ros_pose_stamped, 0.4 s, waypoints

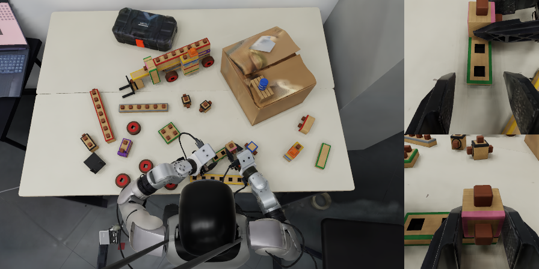R 298 -97 33, 84 49 -25, 50 -86 0, 31. L 258 -23 55, 41 -64 -65, -84 -53 -1, 45. Camera 14 3 1034, 32 0 -95, -2 -100 -1
right_pose: {position: {x: 0.2977, y: -0.0975, z: 0.0329}, orientation: {x: -0.762, y: -0.207, z: -0.592, w: 0.159}}
right_gripper: {position: 0.0310}
left_pose: {position: {x: 0.2577, y: -0.0226, z: 0.0555}, orientation: {x: 0.796, y: -0.440, z: 0.366, w: 0.198}}
left_gripper: {position: 0.0451}

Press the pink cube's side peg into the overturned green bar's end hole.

right_pose: {position: {x: 0.2973, y: -0.0970, z: 0.0329}, orientation: {x: -0.761, y: -0.206, z: -0.594, w: 0.159}}
right_gripper: {position: 0.0467}
left_pose: {position: {x: 0.2576, y: -0.0227, z: 0.0555}, orientation: {x: 0.796, y: -0.440, z: 0.365, w: 0.199}}
left_gripper: {position: 0.0467}
